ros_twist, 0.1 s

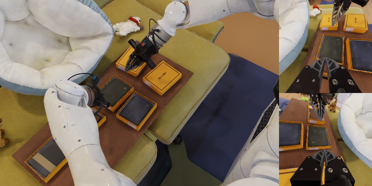R 561 -182 87, 34 64 -70, 94 -21 27, 0. L 575 -14 89, 18 -57 -80, -98 -16 -10, 0. Camera 114 362 974, 32 -45 -83, -81 -59 0

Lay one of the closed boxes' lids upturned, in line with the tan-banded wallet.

right_twist: {linear: {x: 0.029, y: -0.144, z: -0.004}, angular: {x: 0.07, y: -0.15, z: -0.28}}
right_gripper: {position: 0.000}
left_twist: {linear: {x: 0.010, y: -0.129, z: 0.000}, angular: {x: -0.07, y: 0.00, z: 0.38}}
left_gripper: {position: 0.000}
